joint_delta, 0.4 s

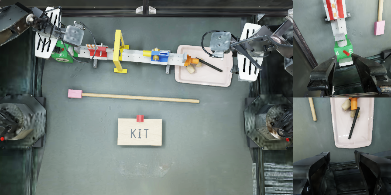R joints -45 -19 23 4 82 -35, 176 -266 213, -1 8 -100, 99 -16 -2, 39. L joints 56 -5 25 -4 68 68, 258 282 138, -1 -8 -100, -98 20 -1, 33. Camera -1 4 897, 10 -1 -99, 0 -100 1

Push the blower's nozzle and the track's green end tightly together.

R500500500500500500501 L522484532496481460502
